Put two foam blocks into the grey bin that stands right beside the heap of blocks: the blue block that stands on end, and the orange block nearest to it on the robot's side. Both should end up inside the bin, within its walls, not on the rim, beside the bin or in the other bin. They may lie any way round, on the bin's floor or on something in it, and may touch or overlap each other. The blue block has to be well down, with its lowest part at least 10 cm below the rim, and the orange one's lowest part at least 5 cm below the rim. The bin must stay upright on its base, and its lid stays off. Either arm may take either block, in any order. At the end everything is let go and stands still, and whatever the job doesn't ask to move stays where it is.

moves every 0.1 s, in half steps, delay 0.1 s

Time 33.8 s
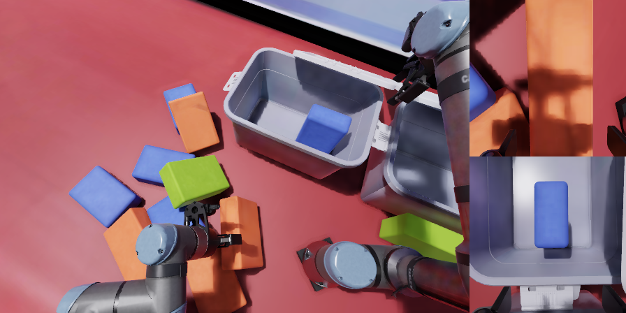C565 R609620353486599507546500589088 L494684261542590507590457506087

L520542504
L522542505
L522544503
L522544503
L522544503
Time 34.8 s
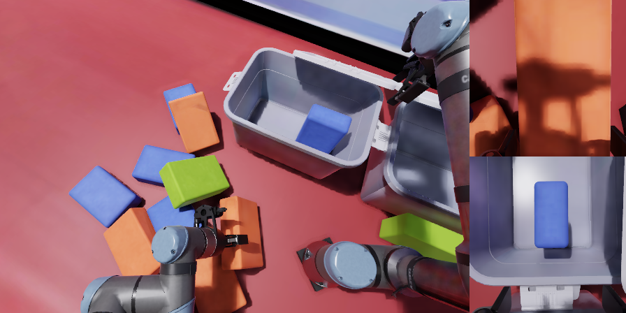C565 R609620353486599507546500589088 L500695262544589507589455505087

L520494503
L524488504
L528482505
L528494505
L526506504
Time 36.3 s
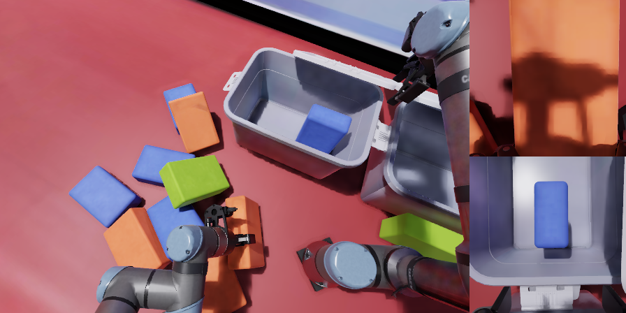C565 R609620353486599507546500589088 L506697263544590507589456506069

L499432502500500500476
L499444502500500500476
L499466502
L499480502
L499490502
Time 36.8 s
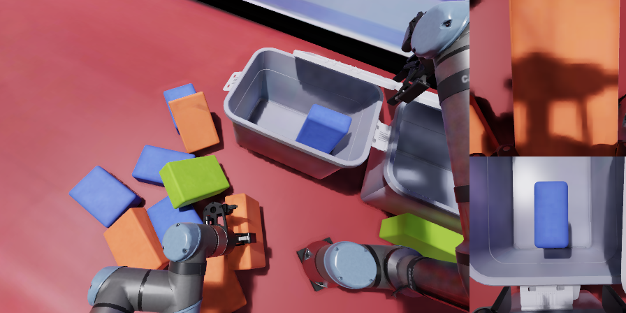C565 R609620353486599507546500589088 L506689263544590507589456506069

L499494502
L499496502
hold
hold
hold
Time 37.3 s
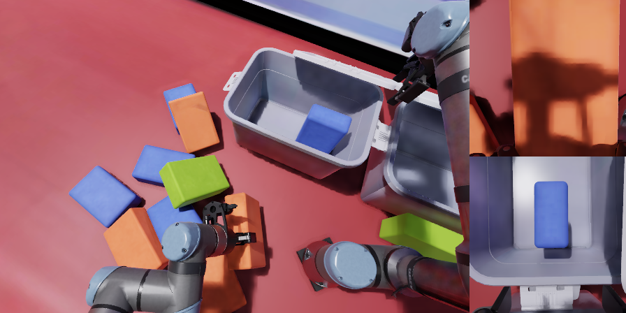C565 R609620353486599507546500589088 L506688263544590507589456506069

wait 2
L502474501
L502448501
L503400503502498501490
L504362508503496503490
L509336524504494506490
L515324539504494506490
L514362534504494506490
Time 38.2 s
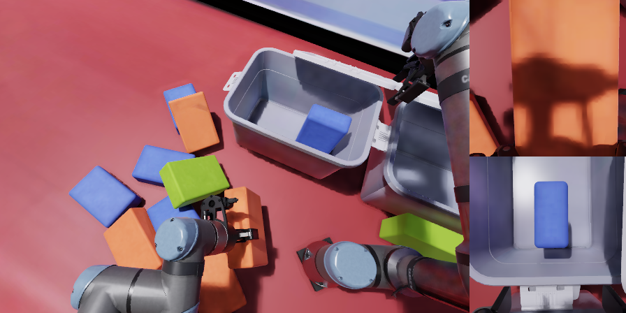C565 R609620353486599507546500589088 L507670265543590509590457506069

L522368554504494506490
L529370571504494506490
L536368594504492506490
L542364613504492508490
L535396592504494506490
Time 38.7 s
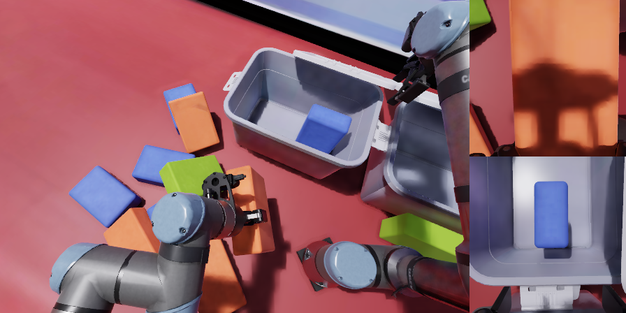C565 R609620353486599507546500589088 L510652274540591512591459508069

L538400601504494506490
L542402609504494506490
L547394623504492506490
L552388635504492508490
L541414606504494506490
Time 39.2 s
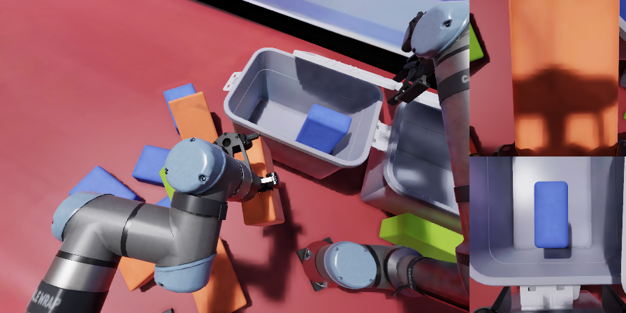C565 R609620353486599507546500589088 L517634293536592516592462510069

L543412611504494506490
L544412616504494506490
L550402628504492508490
L553396640506492508490
L542418609504494506490
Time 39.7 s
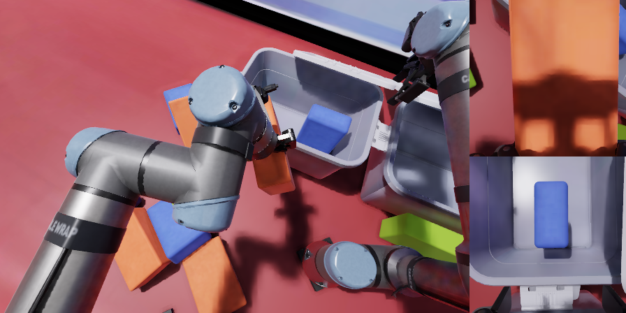C565 R609620353486599507546500589088 L524619311532592520593465513069

L544418614504494506490
L546416616504492506490
L549406630504492508490
L554398642504492508490
L543422611504494506490
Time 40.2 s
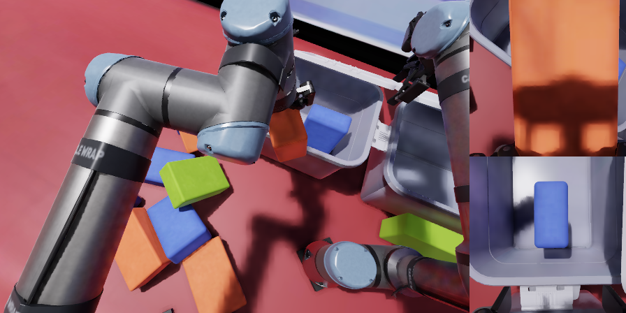C565 R609620353486599507546500589088 L531605330528593523593468515069

L544420614504494506490
L546418616504494506490
L535436592503494505490
L525456565501496504490
L516478535
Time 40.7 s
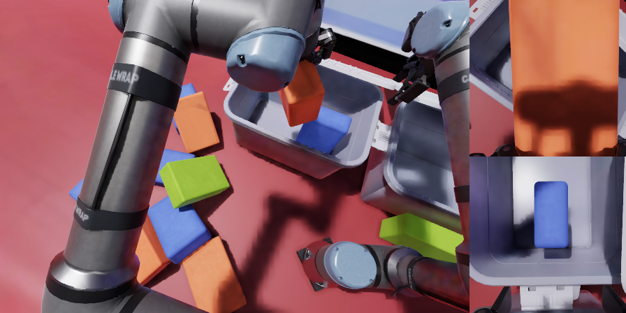C565 R609620353486599507546500589088 L537593347525593526594470517069

L508492515
L504498506
hold
hold
hold
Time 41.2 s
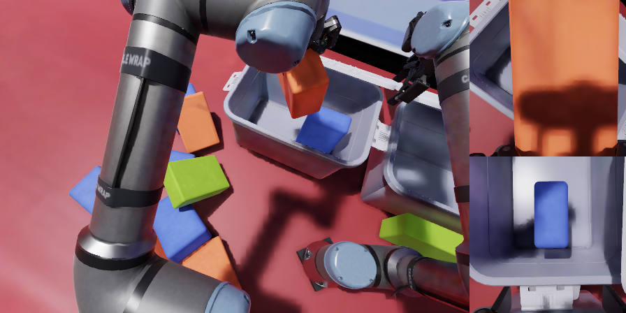C565 R609620353486599507546500589088 L538592349524593526594471518069

hold
hold
hold
L505540523497498501490
L521646577491496509490
L537798637480492521490
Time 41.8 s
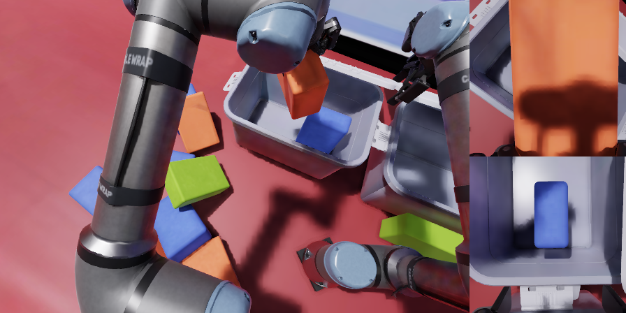C565 R609620353486599507546500589088 L538594350524594526594471518069

L534782625480494521490
L527726595484496516490
L528816604480494523490
L521750577484496518490
L515700558487496515490
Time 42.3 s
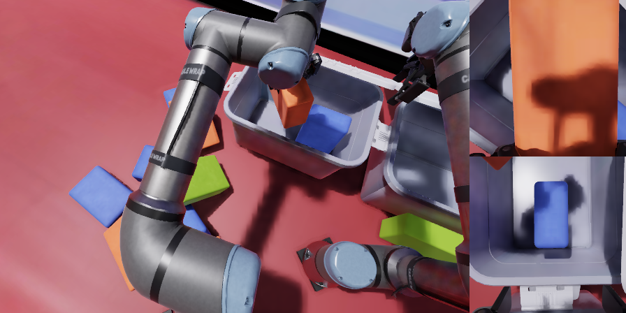C565 R609620353486599507546500589088 L543636368513598517596483524069

L513792561483496520490
L511732544486496516490
L507810542482496522490
L505742529486496516490
L502726520486498516490
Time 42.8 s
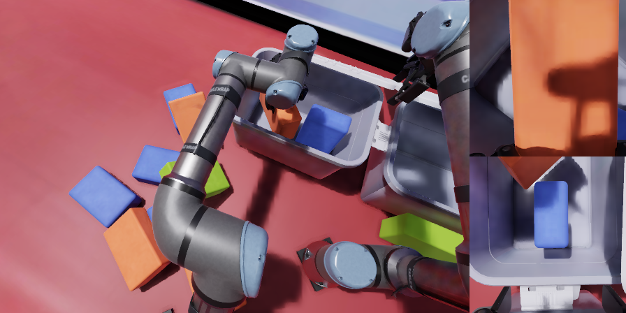C565 R609620353486599507546500589088 L545675376503600509596494527069

L501656511490498511490
L498600506494500506490
L499556502
L499528502
L500514500
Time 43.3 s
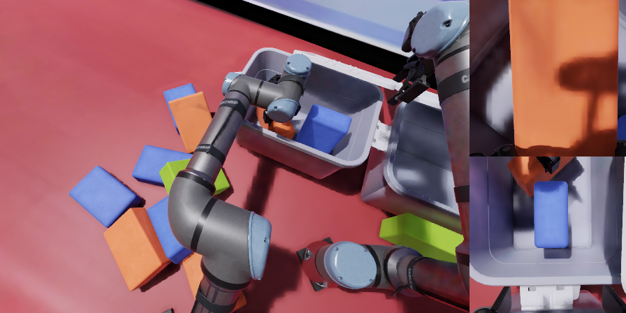C565 R609620353486599507546500589088 L545693377499600505596500527069

L500508500
L500504500
hold
hold
hold
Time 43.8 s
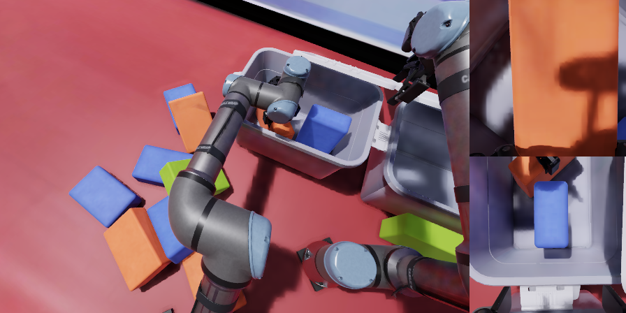C565 R609620353486599507546500589088 L545694377499600505596500527069

hold
L500498500500500500519
L500496500500498500519
L500494500500498500519
L500494500500498500519
L500468500502500501518
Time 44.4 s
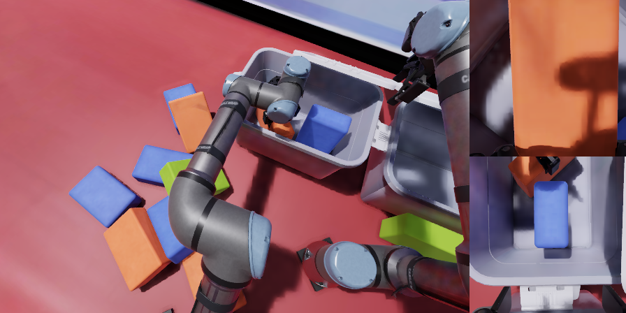C565 R609620353486599507546500589088 L545694377499600505596500527077

L500444500
L500402500505500497500
L500362500508500496500
L499334497508500494500
L497318495510500495500
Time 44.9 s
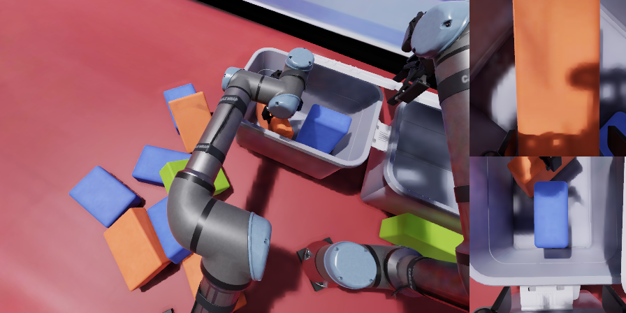C565 R609620353486599507546500589088 L545682377500600506596499527088

L495354496508500496500
L490352486508500496500
L486350479508500496500
L472346453508500494500
L459344432510500495500
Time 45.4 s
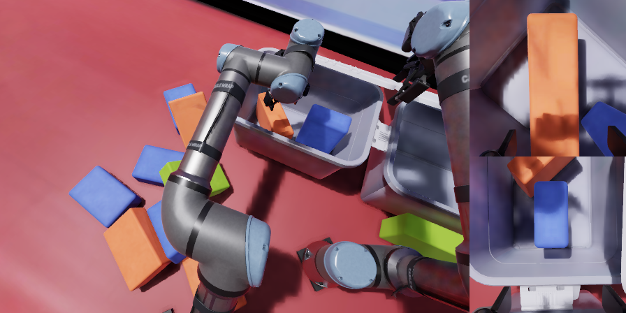C565 R609620353486599507546500589088 L544659375502599510596496527088

L463380439508500496500
L473420453505500497500
L484454473
L492476487
L496486494
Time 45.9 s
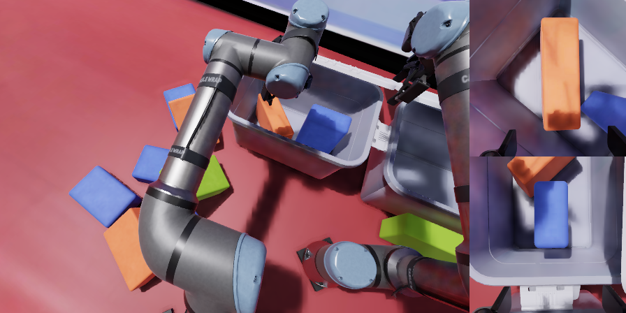C565 R609620353486599507546500589088 L540646368503599513596493527088

L497492497
L498494499
hold
hold
hold
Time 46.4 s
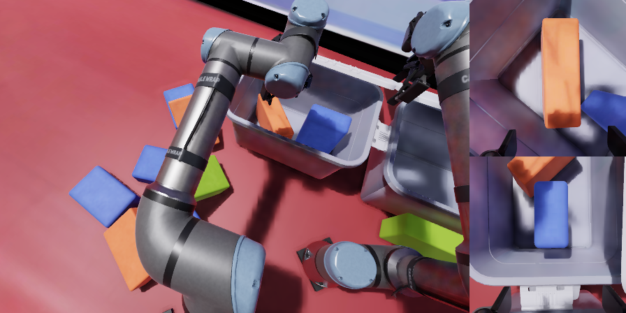C565 R609620353486599507546500589088 L539644367503599513596493527088

hold
hold
hold
hold
hold
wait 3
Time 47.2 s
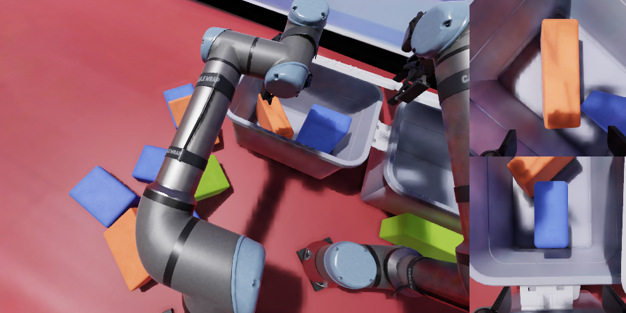C565 R609620353486599507546500589088 L539644368503599514596493527088

hold
hold
hold
hold
hold
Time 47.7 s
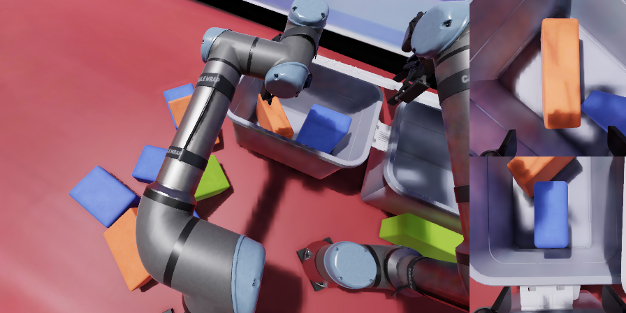C565 R609620353486599507546500589088 L539644368503599513596493527088

done
